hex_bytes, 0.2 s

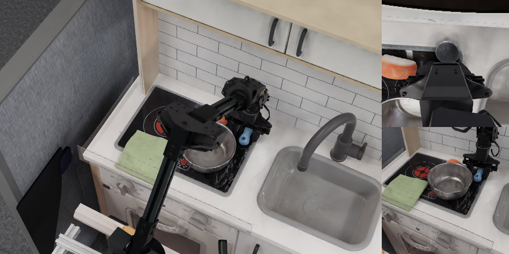R 139 1110 723, -1 100 0, 92 1 -39, 39. Camera 1190, 1 83 55, 100 -2 0

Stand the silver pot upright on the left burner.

7FF7F67EF80180B801493
